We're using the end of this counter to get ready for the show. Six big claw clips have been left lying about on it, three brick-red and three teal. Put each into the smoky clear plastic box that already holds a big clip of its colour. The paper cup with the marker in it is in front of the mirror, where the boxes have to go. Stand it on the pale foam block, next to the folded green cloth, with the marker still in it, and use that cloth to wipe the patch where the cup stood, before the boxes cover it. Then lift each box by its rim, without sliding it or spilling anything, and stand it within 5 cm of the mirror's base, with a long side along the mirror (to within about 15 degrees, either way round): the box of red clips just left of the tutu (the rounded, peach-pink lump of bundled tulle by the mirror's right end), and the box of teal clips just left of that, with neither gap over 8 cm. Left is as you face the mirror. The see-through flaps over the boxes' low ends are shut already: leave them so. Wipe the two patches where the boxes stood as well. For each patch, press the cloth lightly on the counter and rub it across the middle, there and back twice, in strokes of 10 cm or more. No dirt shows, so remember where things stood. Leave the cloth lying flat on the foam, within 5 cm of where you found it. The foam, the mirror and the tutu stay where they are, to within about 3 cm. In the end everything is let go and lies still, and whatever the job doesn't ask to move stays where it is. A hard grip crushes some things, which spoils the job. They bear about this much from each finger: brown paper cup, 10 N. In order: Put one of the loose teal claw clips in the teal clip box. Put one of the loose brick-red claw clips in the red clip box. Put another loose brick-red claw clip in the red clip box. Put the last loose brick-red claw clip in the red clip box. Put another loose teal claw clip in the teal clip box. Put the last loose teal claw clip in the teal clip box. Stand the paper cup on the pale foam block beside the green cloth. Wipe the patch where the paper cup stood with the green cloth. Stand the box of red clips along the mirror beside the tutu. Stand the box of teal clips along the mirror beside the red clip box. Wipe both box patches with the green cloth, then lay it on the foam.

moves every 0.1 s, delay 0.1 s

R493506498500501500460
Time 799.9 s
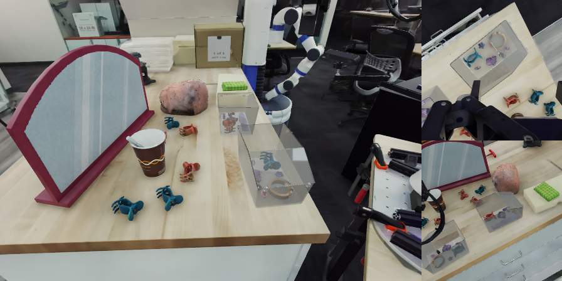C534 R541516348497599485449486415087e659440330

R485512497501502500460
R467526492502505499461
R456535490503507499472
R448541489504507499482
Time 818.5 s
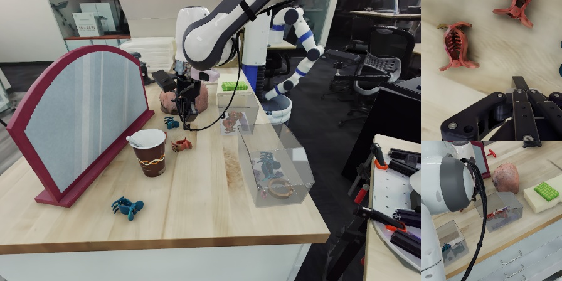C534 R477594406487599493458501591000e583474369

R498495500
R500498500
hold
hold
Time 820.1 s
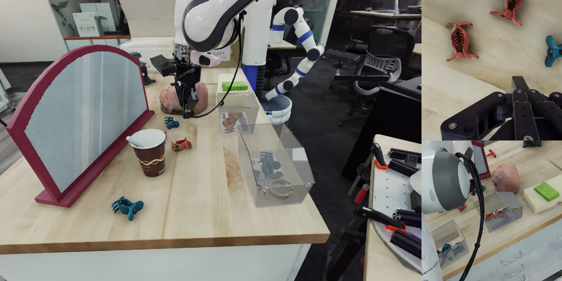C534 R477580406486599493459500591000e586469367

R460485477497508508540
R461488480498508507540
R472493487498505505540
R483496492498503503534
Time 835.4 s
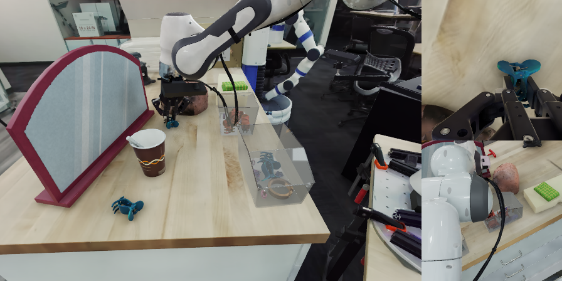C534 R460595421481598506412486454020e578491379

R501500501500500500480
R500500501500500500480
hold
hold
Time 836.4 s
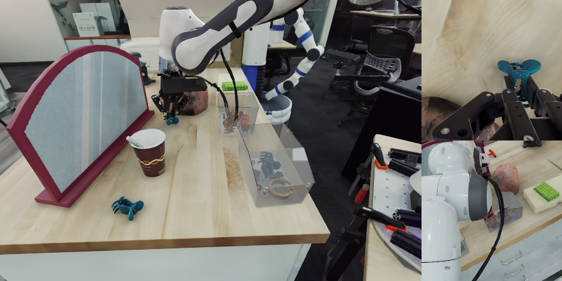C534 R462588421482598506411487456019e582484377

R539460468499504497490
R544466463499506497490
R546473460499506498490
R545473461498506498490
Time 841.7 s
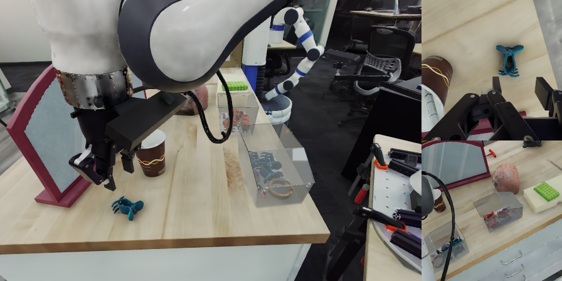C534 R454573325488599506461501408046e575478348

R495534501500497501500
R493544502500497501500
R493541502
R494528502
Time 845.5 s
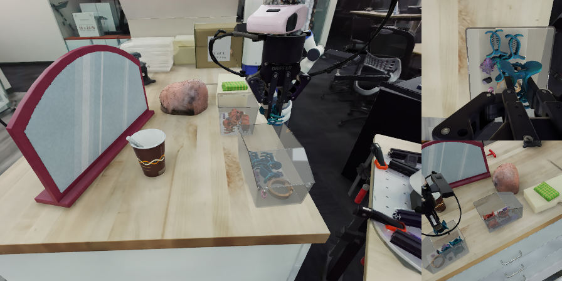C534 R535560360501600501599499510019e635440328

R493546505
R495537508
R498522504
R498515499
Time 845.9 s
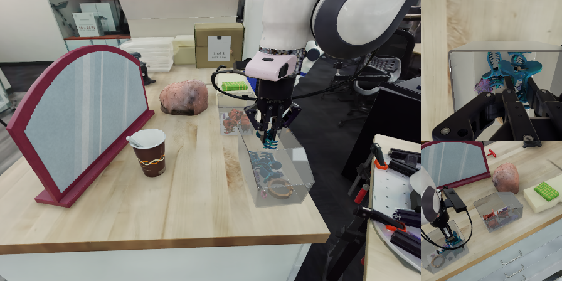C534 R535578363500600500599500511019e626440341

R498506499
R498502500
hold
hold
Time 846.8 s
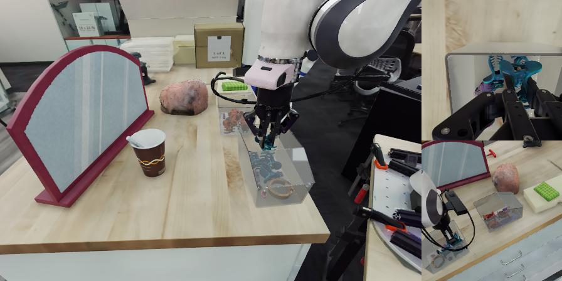C534 R535580362500600500599500511019e625441344

hold
R501490500500500500514
R502480499500500500508
R501464495501500500508
R499455491
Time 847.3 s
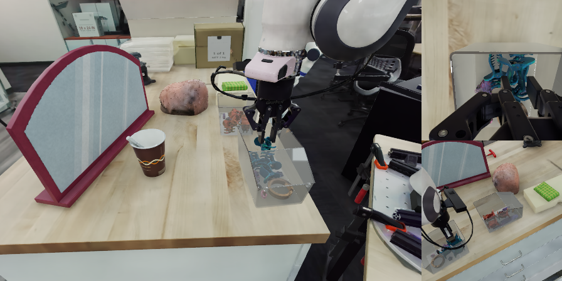C534 R534575363500600501599500511026e626440340

R479462499508498500540
R460473510515497501540
R448489513519497502540
R463496509513499502540
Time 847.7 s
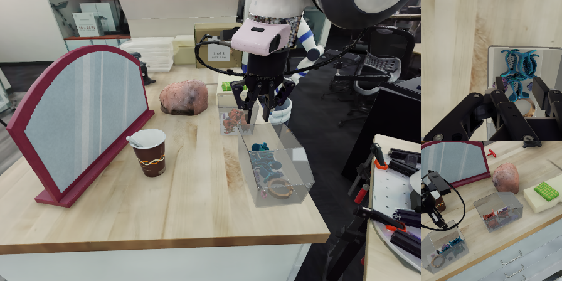C534 R521560364497598520599500515049e627441337

R466496507514499501538
R474495506512498501528
R459496502516498503519
R471501501512499502509
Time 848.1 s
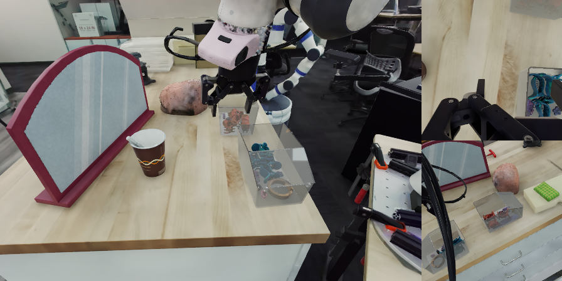C534 R509559366494593535599500517082e618444350

R456501496519498503500
R448503491524497504500
R436509477529497506500
R443518468526497505500
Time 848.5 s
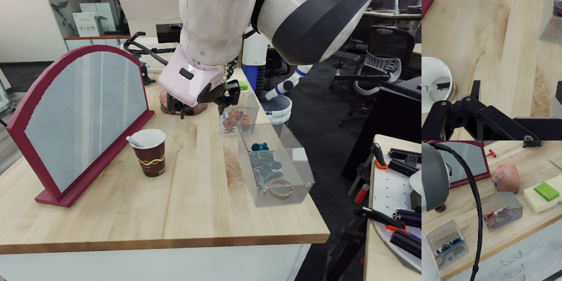C534 R490560363486579560598501522087e601454358

R447515468525497506500
R457516466522497505500
R463517465520497505500
R475510477512499503500
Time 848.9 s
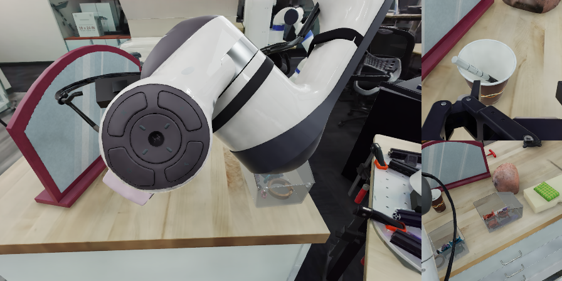C534 R468569346476549584596500528087e577476346

R483504488507500501500
R493498498503500500500
R498499499
R502500499
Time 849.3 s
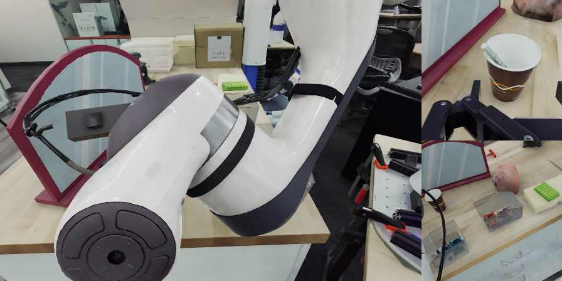C534 R464571343475544586596500528087e571485339

hold
hold
R501498499
hold
hold
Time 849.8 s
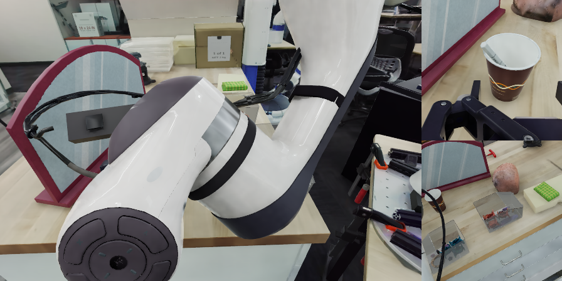C534 R464570343475543587596500528087e571485339

hold
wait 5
R498507506
R497514511
R493523521
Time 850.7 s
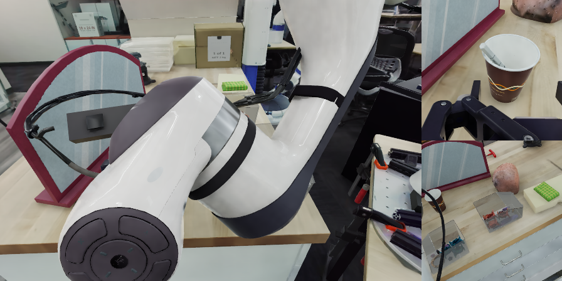C534 R464572345476543587596499527087e571486340

R490526527
R489522529
R489517526
R492510518
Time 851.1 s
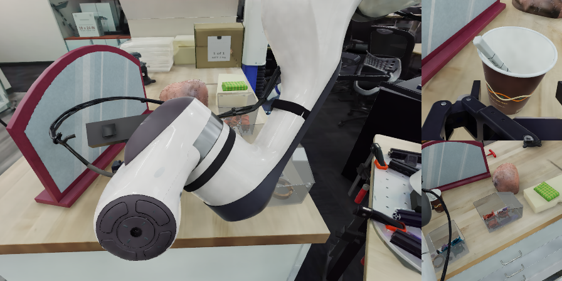C534 R461581356476544587596499527087e569489343

R494508514
R495506511
R495506510
R496505505500500500491
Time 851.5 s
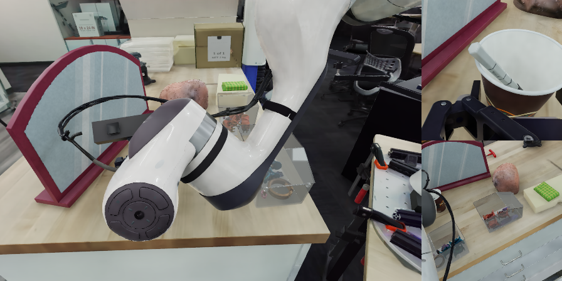C534 R459584362476543587596499527087e569491345

R497503501500500500491
R498500499500500500493
hold
hold
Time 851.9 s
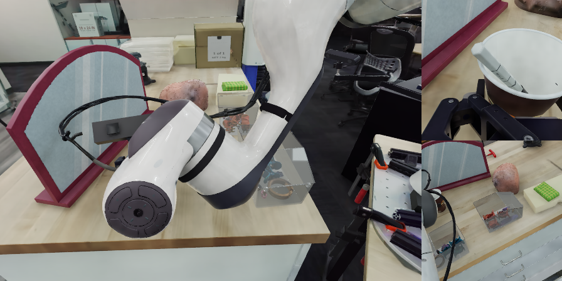C534 R459584363476544587596499527078e569492345

hold
R499495500
R499488500
R500479500
R501474500
R506463509500501500500
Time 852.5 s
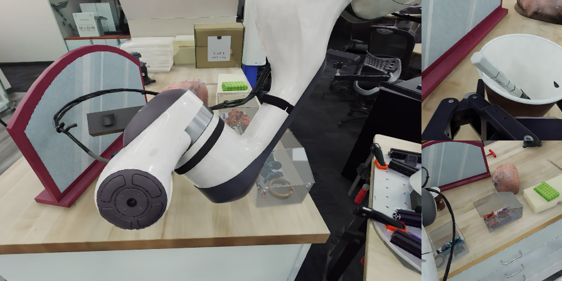C534 R458577363475543587596500527078e571487346

R511454518500503500500
R518458533499504500500
R522469542499505500500
R524481548499505500500
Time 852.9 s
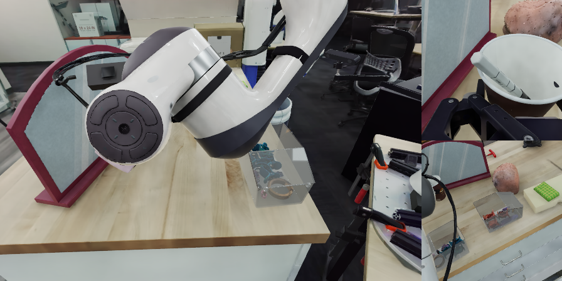C534 R463561373480543588597500522078e576477349

R524483548499506500500
R524483548500506500500
R524485548500506500500
R525489550499506500500
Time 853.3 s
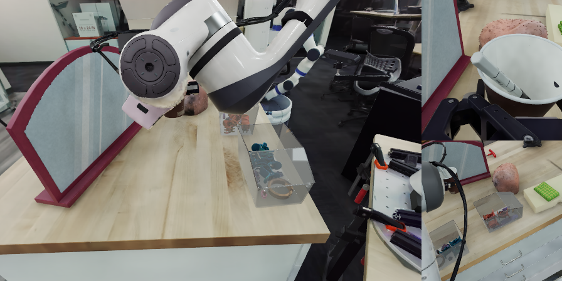C534 R472553394488543590599500513078e584468356

R525489550499506500500
R525490550500506500500
R524492549500506500500
R524495550499506500500
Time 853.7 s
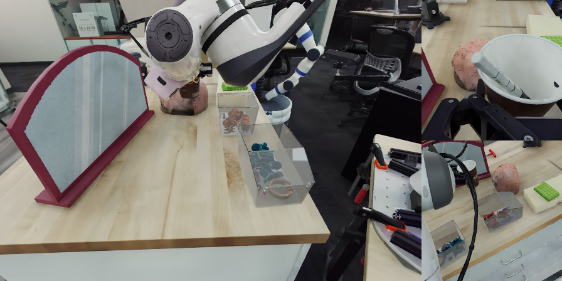C534 R484548418498543590600500502078e590463362

R524495551499506500500
R525497551500506500500e509495507
R525498550500506500500e506497507
R524500549499506500500
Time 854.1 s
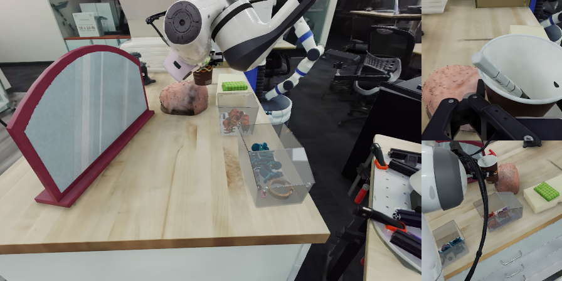C534 R493547438506543590600500493078e594461367

R524501550499507500500
R523504552499507500500
R522506551500506500500
R521507551500506500500
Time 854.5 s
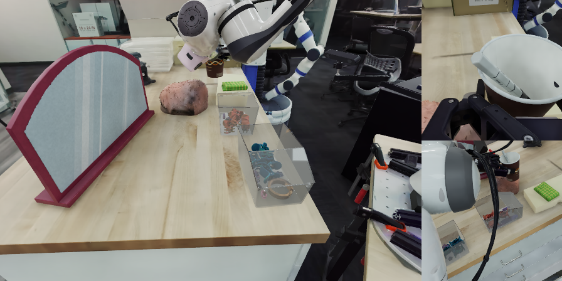C534 R504548460516543589599499483078e596463372

R522506551500506500500
R521509552500506500500
R521510551500506500500
R521512551500506500500
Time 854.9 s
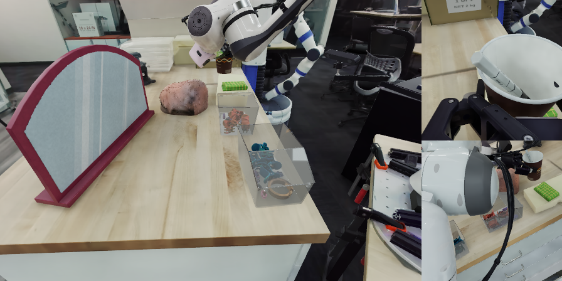C534 R515551481524543587596499473078e596468380

R520512551500506501500
R520514551500506501500
R521515551500506500500
R518519545500505500500
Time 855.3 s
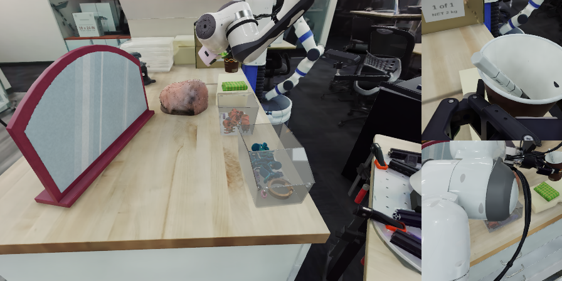C534 R525556503533543584593500464078e595477389

R515522540499505500500e491533515
R507523521e491525508
R499522506
R497516497
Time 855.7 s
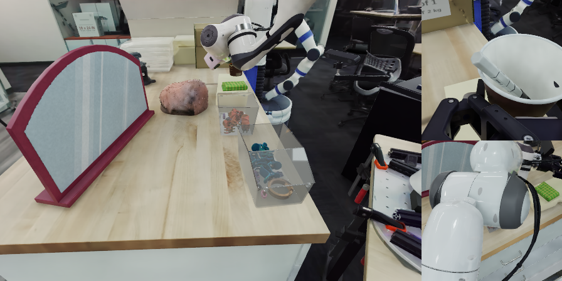C534 R530566516537544582591499459078e592488395

R500510501
R500507503
R499509501
R499505500
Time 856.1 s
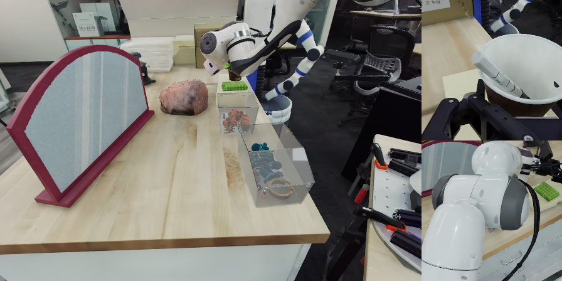C534 R530572515538544582591499459078e591491396

hold
R499498501
hold
hold
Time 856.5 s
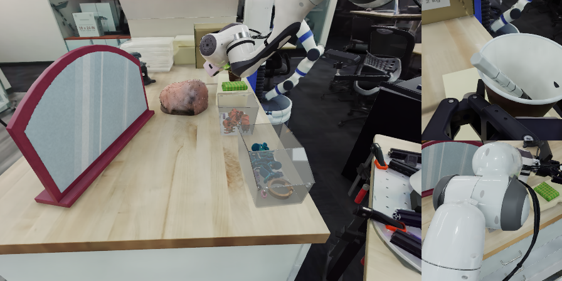C534 R530572515537544582591499459078e591492396

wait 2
R500500500500500500510
R500500499500500500510
R496496491500500500507
R493491483
R488485471
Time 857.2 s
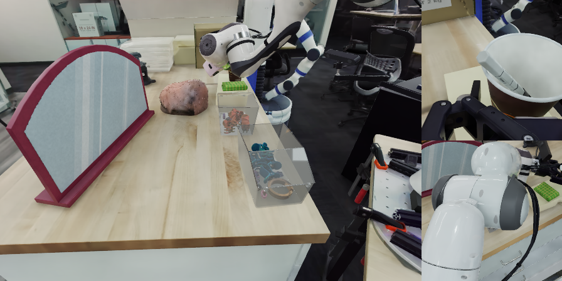C534 R529571514537543582591499459087e591490395

R487482465
R492483463497505502500
R498484464494508504500
R513490470486517510500
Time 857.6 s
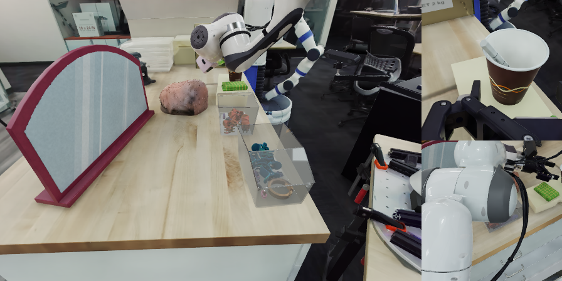C534 R524563498540547578589501454087e591482390

R525495473481525516500
R523496479480529521500
R513497479483529523500
R496498476487529525500
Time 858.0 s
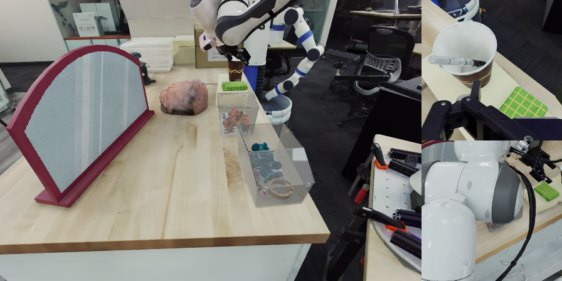C534 R532560489547573549566508425087e595478391

R486496478489529526500
R478496482493526525500
R475497485496524524500
R479500488499516517500
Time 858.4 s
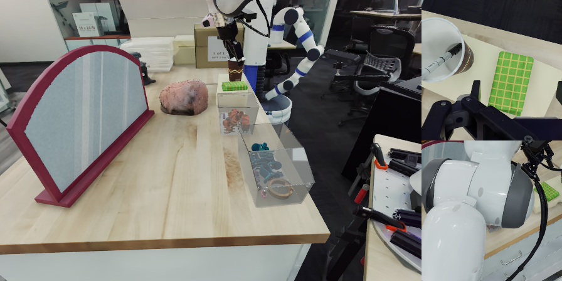C534 R526559482530593523525515404087e600477394

R488500491499509510500
R495500496500504504500
R498500498
hold
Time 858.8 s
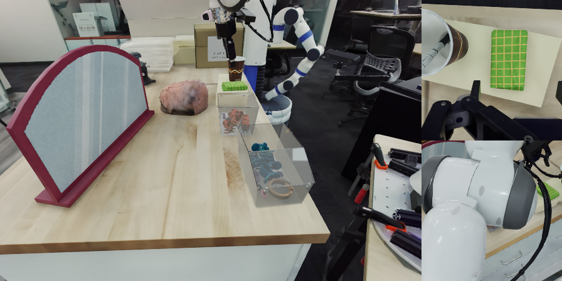C534 R521558479520596519511518402087e602475394

hold
hold
hold
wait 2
R502511502
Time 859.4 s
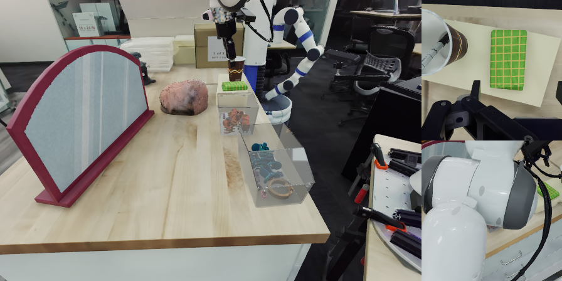C534 R521558479520596519511517402087e602475395

R504521505
R507541509
R510553512
R508546510
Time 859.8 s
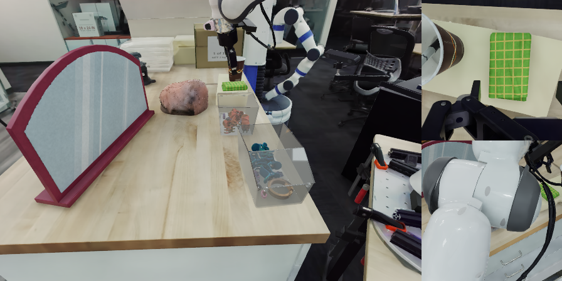C534 R524573481520596519511517402087e602478397

R504531508
R502515504500500501460
R502514504500500500460
R502509504500500500460
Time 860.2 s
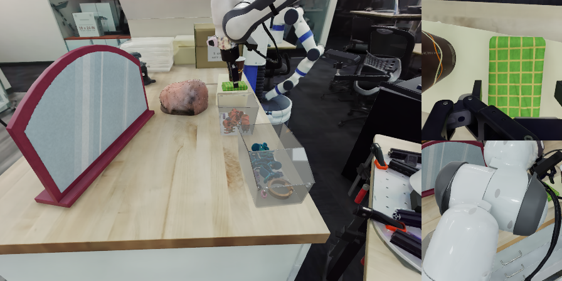C534 R526582483520596519511517402080e602481400

R499503502500500500460
R498499501500500500460
R499500500500500500460
R499500500500500500460
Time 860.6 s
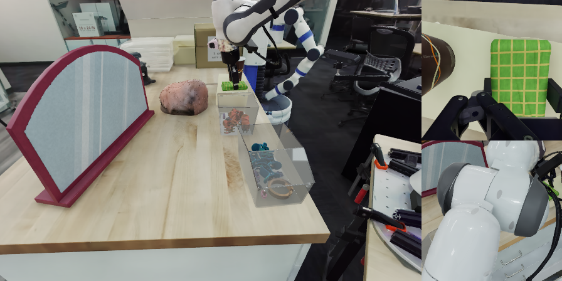C534 R526584484520596519511517402064e602482400

hold
R499491501
R500482501
R494469489500499500490
R487463476499497500490
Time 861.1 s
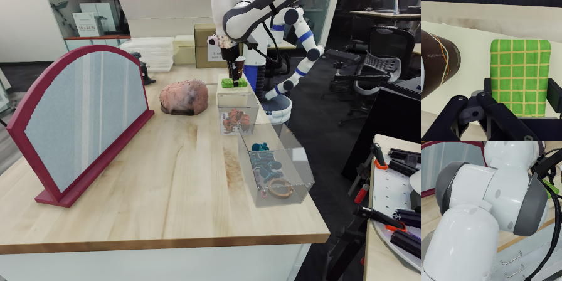C534 R525577484519596519511517402064e602479398

R477468458499494500490
R472476449499492499490
R470483444499491499490
R470483446499490499490
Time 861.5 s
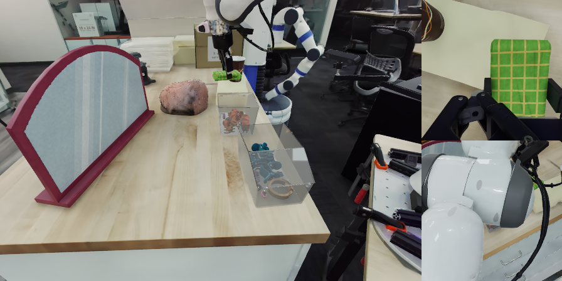C534 R515566466518596520521516404064e602472392

R471485447498489500490
R471489446498487500490
R470493445498485499490
R469495445498484499490
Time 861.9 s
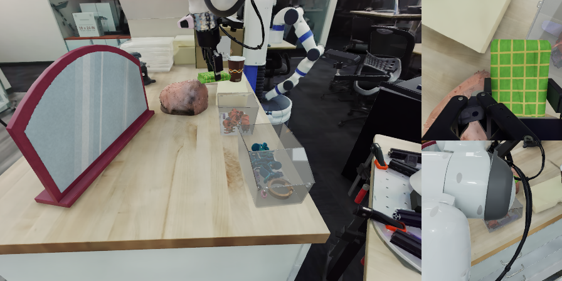C534 R499560440514597520542513410064e598468384

R468500446498482498490
R468503446498481498490e485502483
R468508447498479498490e483505484
R467510446498478499490
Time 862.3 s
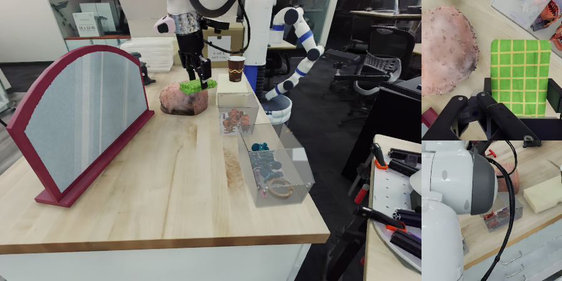C534 R487561419511597521563509423064e594468378

R468515449498477498490
R468519451498475498490
R467523450498474497490
R468525451499473497490
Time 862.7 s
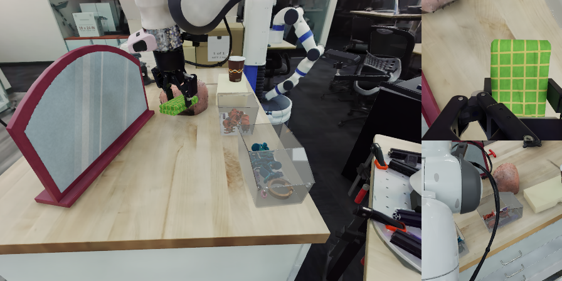C534 R472569393506598520590504456064e584475372

R470531455500474497490
R473537458500476497490
R481540474499484498490
R489540487499492499490
